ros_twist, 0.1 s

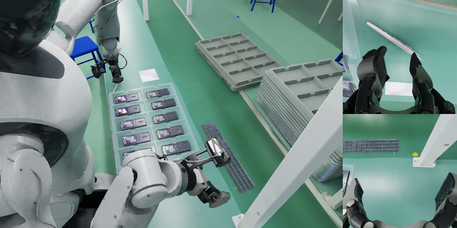R 448 -231 260, 79 15 -60, 16 -99 -3, 121. L 162 565 44, 0 0 -100, -27 96 0, 33. Camera 270 -493 845, 13 67 -73, 98 -19 0

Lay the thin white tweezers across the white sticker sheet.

right_twist: {linear: {x: 0.000, y: 0.000, z: 0.000}, angular: {x: 0.00, y: 0.00, z: 0.00}}
right_gripper: {position: 0.121}
left_twist: {linear: {x: 0.011, y: 0.001, z: -0.005}, angular: {x: -0.01, y: -0.03, z: -0.99}}
left_gripper: {position: 0.035}
